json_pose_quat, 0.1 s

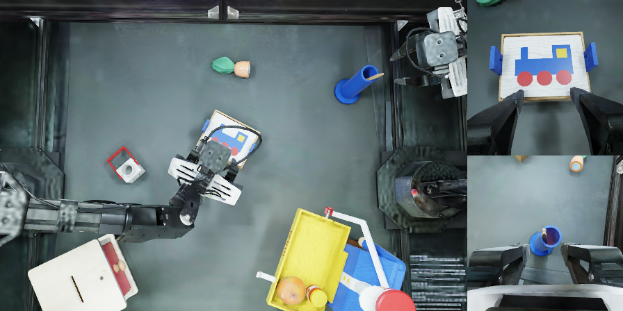R 233 -342 196, 2 51 -86, 97 21 15, 36. L 77 6 65, 62 -33 -71, -46 -89 2, 54. Camera -7 3 835, 11 -4 -99, -1 -100 4
{"right": {"position": [0.233, -0.342, 0.196], "rotation": [0.154, -0.591, -0.762, -0.216], "gripper": 0.036}, "left": {"position": [0.077, 0.006, 0.065], "rotation": [0.098, 0.899, -0.214, 0.369], "gripper": 0.054}}

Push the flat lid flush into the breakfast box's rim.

{"right": {"position": [0.232, -0.342, 0.196], "rotation": [0.155, -0.592, -0.761, -0.216], "gripper": 0.035}, "left": {"position": [0.076, 0.009, 0.070], "rotation": [0.090, 0.899, -0.214, 0.370]}}
